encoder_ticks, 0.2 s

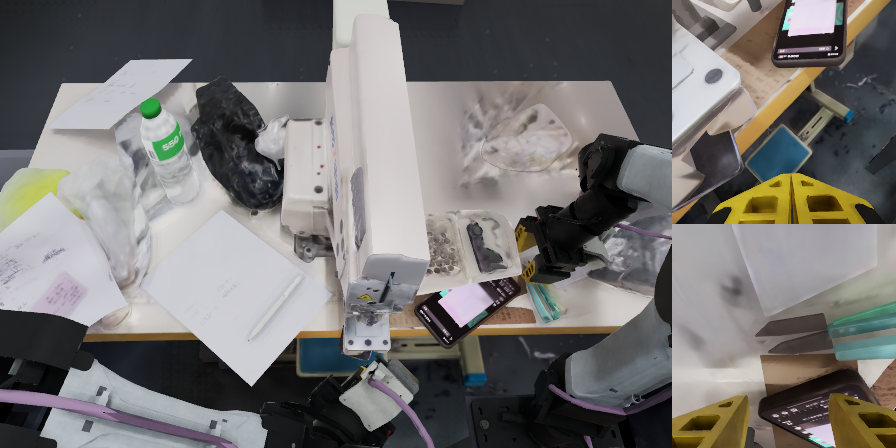R joints -17 93 53 -56 -17 72, 241 -332 37, -1 31 -95, -100 -1 1, 43. L joints -101 99 48 -7 -48 -36, 51 -65 65, 66 -49 -57, -69 -69 -21, 0. Camera -90 0 706, 52 -3 -85, -4 -100 2
1858,3111,2655,1410,1856,2862,43,896,3174,2593,1965,1503,1643,0

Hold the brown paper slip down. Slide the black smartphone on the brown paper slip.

1877,3107,2617,1468,1892,2898,34,913,3287,2675,2019,1471,1709,0
